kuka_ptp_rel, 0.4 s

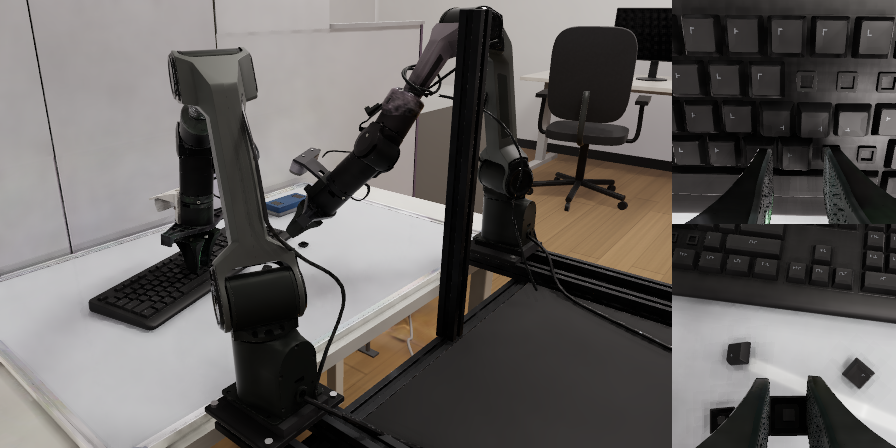R joints 61 102 -42 84 -27 -55, 273 -21 92, 64 27 -72, 39 -92 0, 16. L joints -28 118 -80 7 53 -48, 366 138 48, 5 5 -100, 28 -96 -3, 22. Camera -427 667 480, 61 -70 -36, -75 -66 0

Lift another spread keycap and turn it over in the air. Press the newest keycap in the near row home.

R: PTP_REL {A1 -0.27, A2 -0.17, A3 0.18, A4 -1.06, A5 0.56, A6 45.23}
R: GRIP(9.4)
L: PTP_REL {A1 0.00, A2 -0.37, A3 0.16, A4 -0.06, A5 0.00, A6 0.01}
L: GRIP(0.0)
